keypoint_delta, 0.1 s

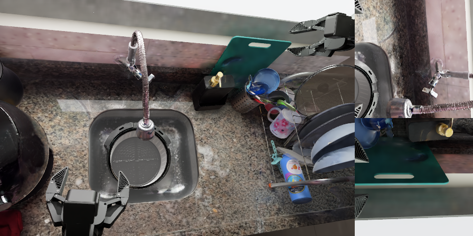R 481 485 444, -25 87 42, -8 -45 89, 44. L -32 590 73, 4 58 81, 100 0 -5, 108. Camera 846, 25 91 32, 96 -26 0

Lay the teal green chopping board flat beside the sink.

R496503501501499504502503496
